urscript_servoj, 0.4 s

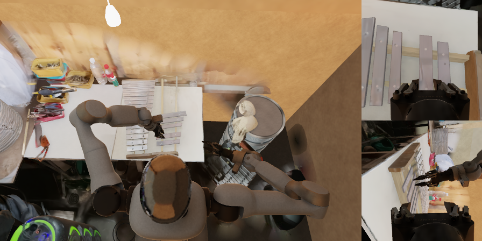R joints -26 5 -57 108 -48 23 33, 369 -182 181, 43 87 -25, 9 23 97, 74. L joints 141 65 -62 -91 -82 16 21, 473 68 68, 5 -36 -93, -99 -15 0, 33. Camera -115 -30 1385, 47 -1 -88, 2 -100 2
servoj([-0.4522, 0.0873, -0.9987, 1.8814, -0.8354, 0.3942, 0.5756]) # right
rq_move(70) # right
servoj([2.4653, 1.1295, -1.0794, -1.5901, -1.4255, 0.2729, 0.3734]) # left
rq_move(173) # left

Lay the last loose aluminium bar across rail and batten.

rq_move(67) # right
servoj([2.4892, 1.1349, -1.0788, -1.5747, -1.4209, 0.2630, 0.3653]) # left
rq_move(255) # left
